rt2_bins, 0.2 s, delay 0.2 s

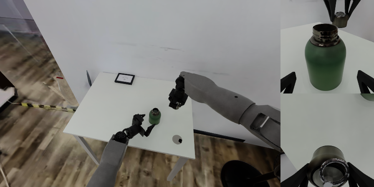R 697 -189 103, 0 -1 -100, 55 84 -1, 53. L 606 -6 64, 61 -78 -14, -79 -62 0, 89. Base. Camera 154 61 807, 67 -2 -74, -4 -100 0

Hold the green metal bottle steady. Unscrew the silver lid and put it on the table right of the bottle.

0 128 127 112 128 128 129 220 119 139 139 128 128 128 1 128 128 128
